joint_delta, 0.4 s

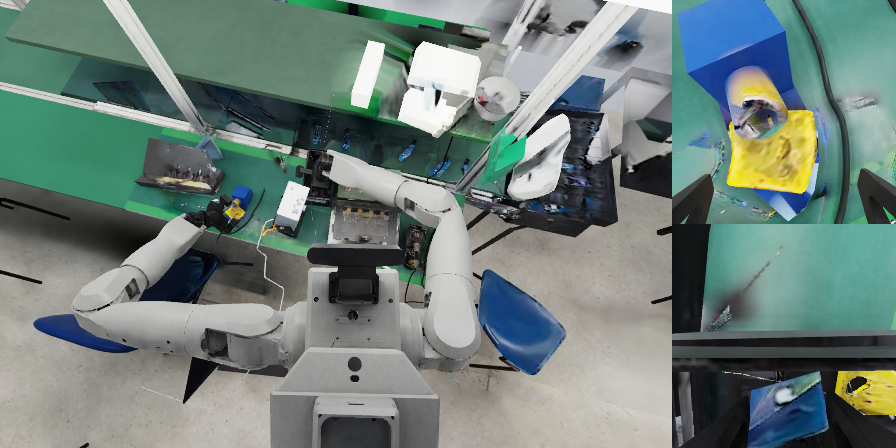R joints -66 -12 98 63 -31 -43 40, 614 124 66, 2 26 -97, 100 -8 0, 47. L joints 33 82 -76 -92 57 10 19, 473 481 63, 44 -35 -83, -64 -76 -2, 88. Camera 8 28 1436, 30 1 -95, 1 -100 -1

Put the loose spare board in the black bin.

R529512476472545506520496 L499500500500500499500501
